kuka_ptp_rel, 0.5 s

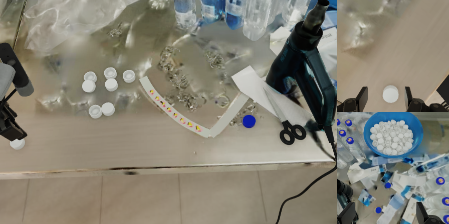R joints -6 -62 -5 -159 0 124 -9, 354 -440 388, 47 -1 -88, 0 -100 1, 89. L joints -6 -11 10 -169 7 157 56, 323 402 57, -1 0 -100, -85 -53 1, 58. Camera -17 8 700, 47 7 -88, -3 -99 -10

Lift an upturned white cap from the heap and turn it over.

L: PTP_REL {A1 -6.10, A2 6.09, A3 -3.60, A4 6.64, A5 -3.50, A6 -0.64, A7 -3.02}
L: GRIP(58.4)
